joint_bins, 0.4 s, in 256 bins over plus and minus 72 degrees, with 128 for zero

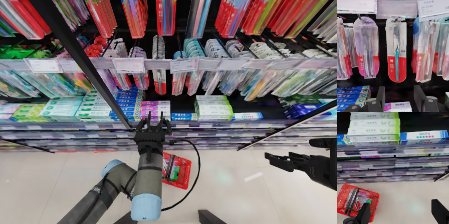R joints -72 -53 -112 -78 82 15, 373 -411 1066, 49 0 -87, 1 -100 1, 87. L joints -118 -93 -118 22 117 -4, 534 54 1103, 99 -3 -11, -3 -100 0, 46. Camera 289 4 1507, 54 -1 -84, -1 -100 0

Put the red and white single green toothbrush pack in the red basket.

128 128 128 128 128 128 255 132 116 140 141 124 133 134
